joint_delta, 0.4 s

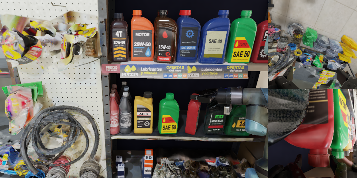R joints 49 -65 130 -202 -19 -41, 614 -495 219, 79 56 -23, -58 82 0, 61. L joints 73 -127 112 -104 -83 -14, 375 536 426, 48 -1 -88, 1 100 -1, 88. Camera -100 78 614, 87 -30 -39, -33 -95 0

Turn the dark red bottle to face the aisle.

R557508553221280754505 L500500500500500500501
